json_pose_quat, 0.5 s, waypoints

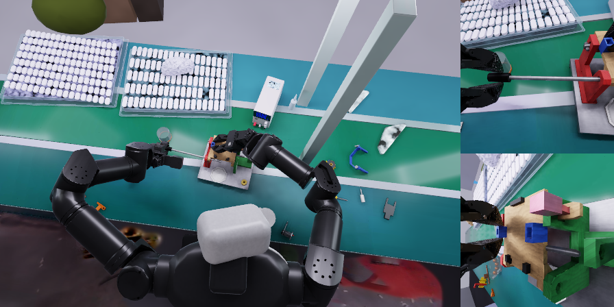R 536 98 130, 14 69 -71, -98 18 -2, 22. L 515 315 106, 50 -9 -86, -85 16 -50, 18. Camera 49 -5 1389, 34 2 -94, 5 -100 0
{"right": {"position": [0.536, 0.098, 0.130], "rotation": [0.296, -0.594, 0.709, 0.236], "gripper": 0.022}, "left": {"position": [0.515, 0.315, 0.106], "rotation": [0.168, -0.616, 0.743, -0.200], "gripper": 0.018}}

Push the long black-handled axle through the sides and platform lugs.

{"right": {"rotation": [0.296, -0.594, 0.710, 0.236], "gripper": 0.000}, "left": {"position": [0.511, 0.296, 0.106], "rotation": [0.165, -0.614, 0.745, -0.203], "gripper": 0.000}}
